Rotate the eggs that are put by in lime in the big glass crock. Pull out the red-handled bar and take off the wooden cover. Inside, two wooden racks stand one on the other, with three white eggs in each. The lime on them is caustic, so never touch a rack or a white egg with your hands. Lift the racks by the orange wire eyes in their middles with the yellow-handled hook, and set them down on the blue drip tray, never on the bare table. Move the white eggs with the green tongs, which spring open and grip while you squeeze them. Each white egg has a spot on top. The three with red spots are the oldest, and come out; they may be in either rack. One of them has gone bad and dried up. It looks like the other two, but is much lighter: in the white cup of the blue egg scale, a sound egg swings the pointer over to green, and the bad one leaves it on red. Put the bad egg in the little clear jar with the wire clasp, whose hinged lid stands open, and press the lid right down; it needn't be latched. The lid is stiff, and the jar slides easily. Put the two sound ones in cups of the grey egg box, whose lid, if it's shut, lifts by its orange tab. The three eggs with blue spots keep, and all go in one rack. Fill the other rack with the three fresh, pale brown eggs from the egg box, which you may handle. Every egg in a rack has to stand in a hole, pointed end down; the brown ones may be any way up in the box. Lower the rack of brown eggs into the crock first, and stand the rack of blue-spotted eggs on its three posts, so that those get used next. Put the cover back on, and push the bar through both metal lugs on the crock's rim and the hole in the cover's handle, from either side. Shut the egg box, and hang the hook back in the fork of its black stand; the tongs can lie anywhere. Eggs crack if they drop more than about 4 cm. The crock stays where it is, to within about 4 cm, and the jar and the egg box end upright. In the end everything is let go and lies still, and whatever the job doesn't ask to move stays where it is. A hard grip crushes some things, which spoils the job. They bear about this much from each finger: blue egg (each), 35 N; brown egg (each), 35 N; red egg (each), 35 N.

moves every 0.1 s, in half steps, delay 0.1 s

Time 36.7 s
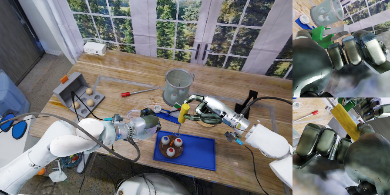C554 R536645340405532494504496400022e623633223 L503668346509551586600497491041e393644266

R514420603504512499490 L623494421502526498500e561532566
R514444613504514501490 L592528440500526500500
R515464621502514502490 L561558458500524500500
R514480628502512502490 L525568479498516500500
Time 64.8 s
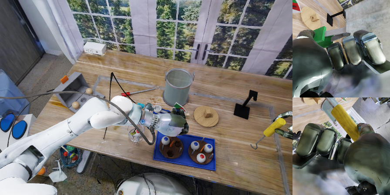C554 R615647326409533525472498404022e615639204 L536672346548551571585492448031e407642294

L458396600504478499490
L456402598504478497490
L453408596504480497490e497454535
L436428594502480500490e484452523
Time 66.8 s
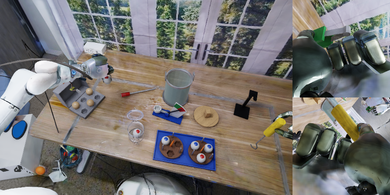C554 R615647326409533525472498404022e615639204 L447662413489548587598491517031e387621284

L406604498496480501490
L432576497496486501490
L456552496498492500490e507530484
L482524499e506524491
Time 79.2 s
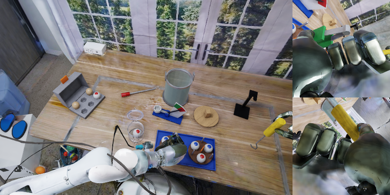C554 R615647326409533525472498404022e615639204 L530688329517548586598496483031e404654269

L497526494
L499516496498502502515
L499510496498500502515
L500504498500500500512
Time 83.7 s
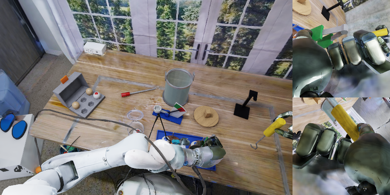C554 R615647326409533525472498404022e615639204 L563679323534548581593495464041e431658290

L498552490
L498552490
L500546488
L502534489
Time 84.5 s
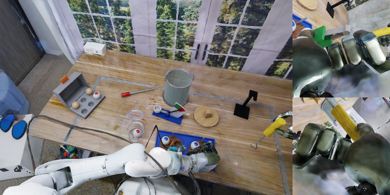C554 R615647326409533525472498404022e615639204 L563691321535548580593492464031e426659286

L499504496500500500472
L499494496500500500472
L500484498
L502474498
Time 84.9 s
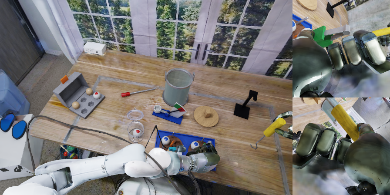C554 R615647326409533525472498404022e615639204 L563691321535548580593493464031e426659286

L504468499
L504476501
L504488501
L502494500
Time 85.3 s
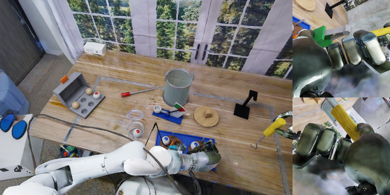C554 R615647326409533525472498404022e615639204 L563687321535548580593493464031e427659286

L502494500
L502494500
L502496500
L502496500
L502496500
L502496500
L502496500
L502496500
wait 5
L500484500
L500466500
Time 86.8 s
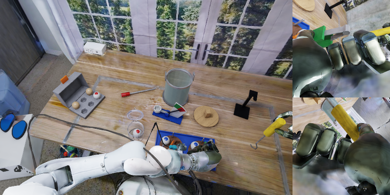C554 R615647326409533525472498404022e615639204 L563687321535548580593492464031e427659286

L482432514
L462410528500498500490
L436398551504494499490
L419396564506494499490
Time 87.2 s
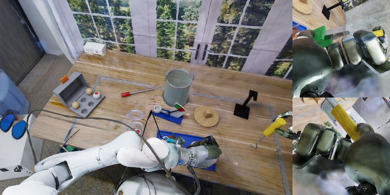C554 R615647326409533525472498404022e615639204 L558674322535550579593492464031e426656290

L409400568504494499490
L408398571506492499490
L406402573506490499490e428430528
L404408571506490499490e419420522
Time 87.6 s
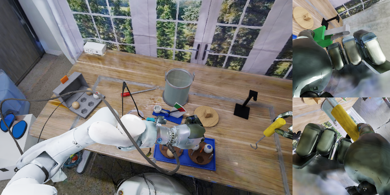C554 R615647326409533525472498404022e615639204 L541655331534550580594492466031e415647295

L397426577506488501490
L394442573504488501490
L386468575502486500490
L378486578502484500490
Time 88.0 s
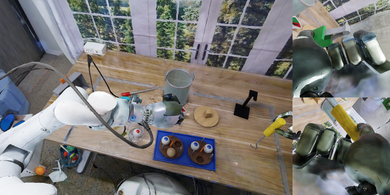C554 R615647326409533525472498404022e615639204 L521641344529548583595492471031e399633293

L372500575500484502490
L371504573498484502490
L371506573498482500490
L371506571498482500490
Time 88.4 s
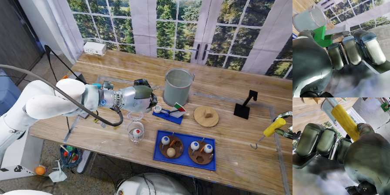C554 R615647326409533525472498404022e615639204 L500640357523548585597493478031e387626281

L373506569498484500490
L373504571498484500490
L377514568498482498490
L382522565498482498490
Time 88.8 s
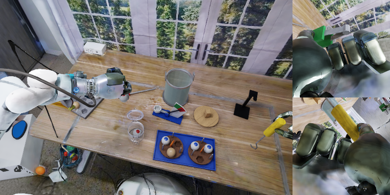C554 R615647326409533525472498404022e615639204 L473640373512547587599493490031e383625271

L391544557498480498490e490498469
L395558557498480500490e492502471
L401586547496478501490
L409598546498476498490
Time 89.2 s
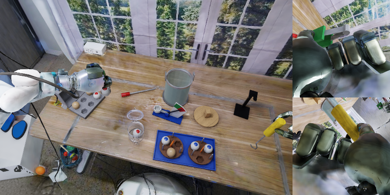C554 R615647326409533525472498404022e615639204 L451648385500547589600493503031e382627266

L416610540496478499490
L414610541496478499490
L418604538496478499490
L422602537496478499490e509514502
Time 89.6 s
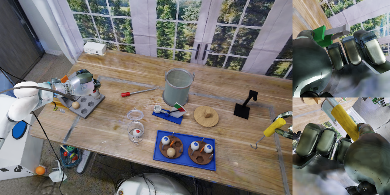C554 R615647326409533525472498404022e615639204 L433667395486547587598492520031e384633262

L444572529498484500490e505506507
L463548517498492502490
L483520509
L493508503
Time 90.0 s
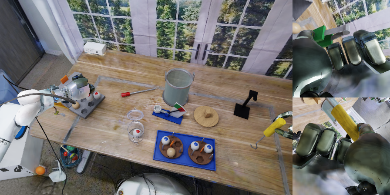C554 R615647326409533525472498404022e615639204 L424680400478548585596493529031e386635263

hold
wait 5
L500510500498498502490
L502520500499498506490
L504534499
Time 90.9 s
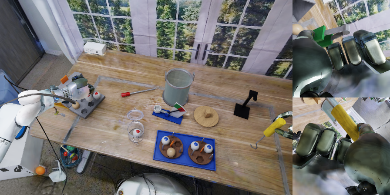C554 R615647326409533525472498404022e615639204 L423681400477548585595493529031e386635263

L508542499498502502490
L502544498
L502538498
L502526500
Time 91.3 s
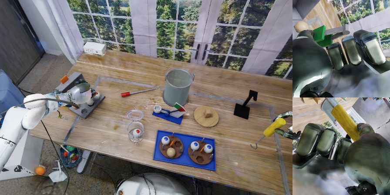C554 R615647326409533525472498404022e615639204 L423688400476548585596497529031e387637264

L502520500
L500510500500500500515
L500506498500500500515
L500504498500500500512
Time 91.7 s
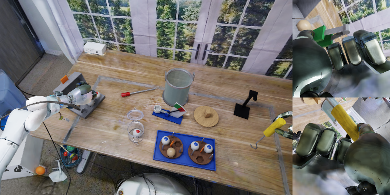C554 R615647326409533525472498404022e615639204 L423691401476547585596497529035e388638264

L502504498
L502506498
L501506496
L500504498
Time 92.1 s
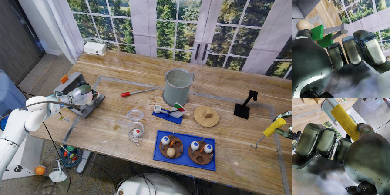C554 R615647326409533525472498404022e615639204 L423692401476547585596496529041e388638264

L500504498
L500504498
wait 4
L498492498
L494482499
L496452501
L496428503
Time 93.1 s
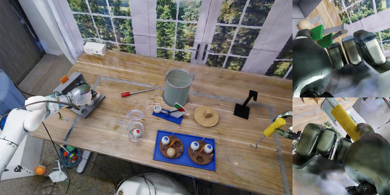C554 R615647326409533525472498404022e615639204 L423690400476548584595496529041e388637264

L490434534
L481454563
L477476582
L476486590
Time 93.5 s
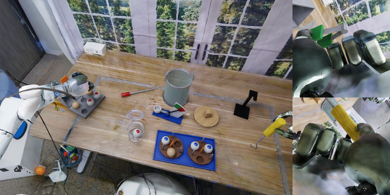C554 R615647326409533525472498404022e615639204 L421681405476548584596496529041e387634269

L483492570
L491490549
L498494523e504490520
L500494508e497490507
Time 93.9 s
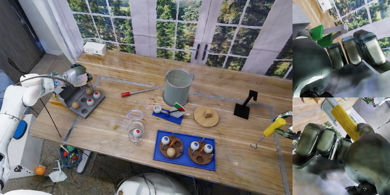C554 R615647326409533525472498404022e615639204 L417680419476548585596497529041e391633281

L498496502
L498496502
L498494502
L496494501
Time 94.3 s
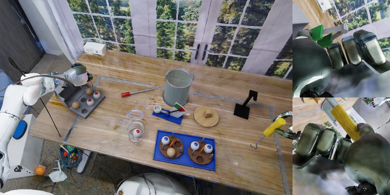C554 R615647326409533525472498404022e615639204 L417680419476548585596496529041e391632282

L496496501
L498498500
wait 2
L498510500503498495500
L496522501505498493500
L497544496503498493500
L499552494
L505550493
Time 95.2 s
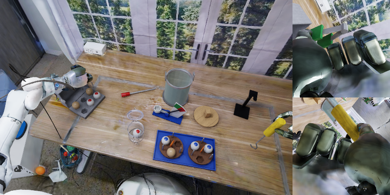C554 R615647326409533525472498404022e615639204 L417684420477545586595492530041e392634281

L505542495
L507532497
L506524497
L504510499502500498460
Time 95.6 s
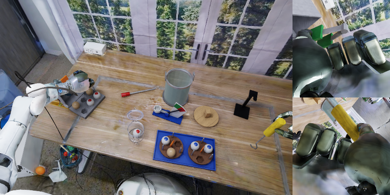C554 R615647326409533525472498404022e615639204 L417691419477546586595492530041e394637281

L502502500502500500460
L502502500500500500472
L502500500500500500472
L502490500500500500472
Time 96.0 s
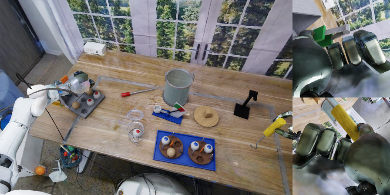C554 R615647326409533525472498404022e615639204 L418692419477546586595491530031e394638281

L502480500
L500472500
L500472500
L500482500
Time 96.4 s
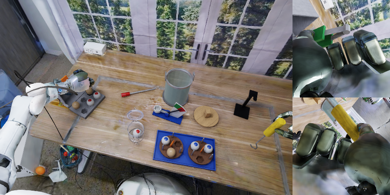C554 R615647326409533525472498404022e615639204 L418689419477546586595491530031e393637280

L500492500
hold
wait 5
L500482500
L500466500
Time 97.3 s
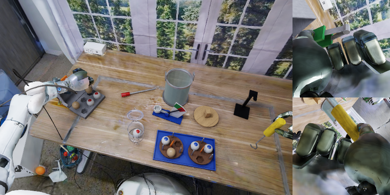C554 R615647326409533525472498404022e615639204 L418687419477546586595491530031e392636280

L501422504502504500490
L500390502502506500490
L499362506502510502490
L499352506502512502490
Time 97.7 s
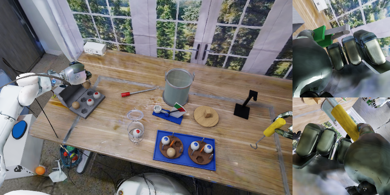C554 R615647326409533525472498404022e615639204 L418672418480547586596491527031e389630280

L510362500504512499490
L523378492504512499490
L548412475502514502490e485462497
L566434461502514502490
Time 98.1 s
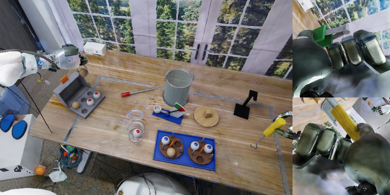C554 R615647326409533525472498404022e615639204 L422647416488547588598491518031e385619282

L591468442502514502490
L605494431500512500490
L615504421498514500490
L615502421500514500490
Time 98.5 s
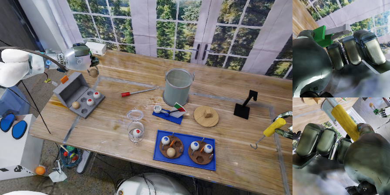C554 R615647326409533525472498404022e615639204 L440641405496546589599491509031e383618278

L616500423502514500490e508536486
L616502423500514500490
L618500425500514500490
L618496425502516500490
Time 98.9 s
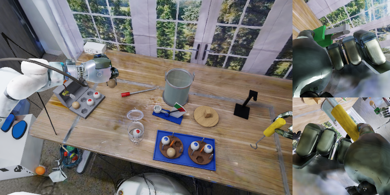C554 R615647326409533525472498404022e615639204 L463641389504546589600492500031e385624276

L620496424502516500490
L618498425502514500490
L620496424502514500490
L620496424500516500490e520504539
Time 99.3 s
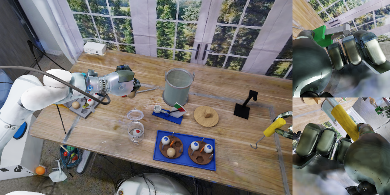C554 R615647326409533525472498404021e615639204 L486641374512546588599492491031e388628279

L622494424502516500490e525504548
L618496427502514500490
L623496421500516498490
L623494421502518500490
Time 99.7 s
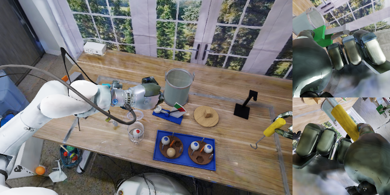C554 R615647326409533525472498404021e615639204 L507641361518546587598492484031e393630287

L618500425502518500490
L612508428502516500490
L588538440500516500490
L572560450500516498490
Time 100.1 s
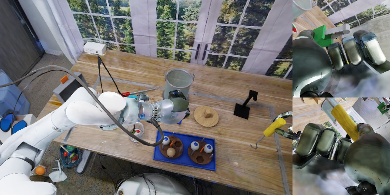C554 R615647326409533525472498404021e615639204 L531643346528545585596492472031e407638298

L542598465496514501490
L525624473494516501490
L505640485494514503490
L500642488494512501490
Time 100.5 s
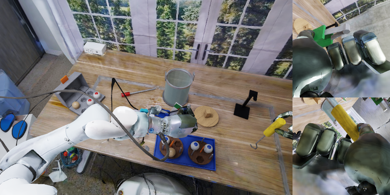C554 R615647326409533525472498404021e615639204 L539660341537543582592492462031e408644293

L498608488494508501490
L498576488494504503490e490500488
L501532496e496496499
L500512500
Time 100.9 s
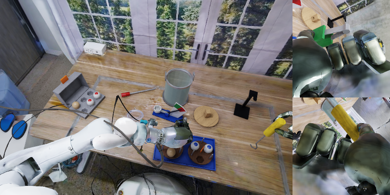C554 R615647326409533525472498404021e615639204 L539679340541546579590491458031e405645287

hold
L501498504
L501498504
hold
hold
